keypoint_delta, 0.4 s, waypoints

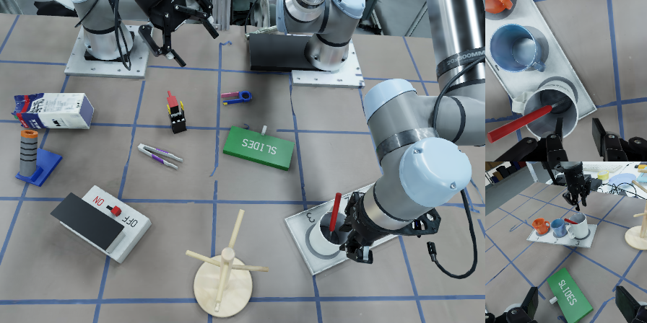R -49 445 517, 67 62 -42, -68 27 -69, 88. L 264 624 194, -1 100 2, -12 1 -99, 36. Camera 772, 7 86 51, 100 -8 0

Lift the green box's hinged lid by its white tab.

R500500500 L442511583480498501522503477
